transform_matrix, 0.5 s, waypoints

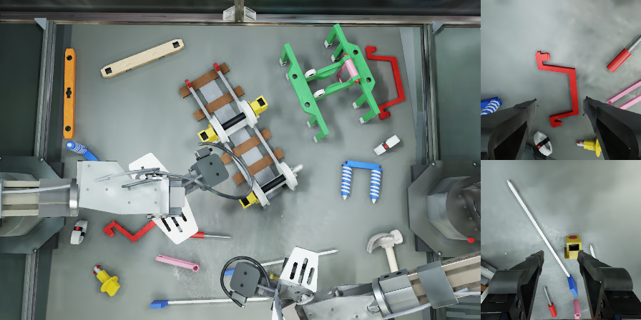R -145 -102 75, 4 4 -100, -96 30 -2, 44. L 6 142 125, -1 15 -99, -84 -53 -7, 43. Camera -4 0 845, 13 -1 -99, 1 -100 1
right matrix: -0.294 -0.955 0.035 -0.145 -0.955 0.295 0.042 -0.102 -0.051 -0.021 -0.998 0.075; gripper: 0.044
left matrix: 0.539 -0.842 -0.005 0.006 -0.833 -0.534 0.145 0.142 -0.125 -0.074 -0.989 0.125; gripper: 0.043

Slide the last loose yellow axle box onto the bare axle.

right matrix: -0.287 -0.958 0.027 -0.150 -0.956 0.288 0.050 -0.099 -0.056 -0.011 -0.998 0.078
left matrix: 0.539 -0.842 -0.005 0.006 -0.832 -0.533 0.150 0.142 -0.129 -0.077 -0.989 0.123; gripper: 0.044
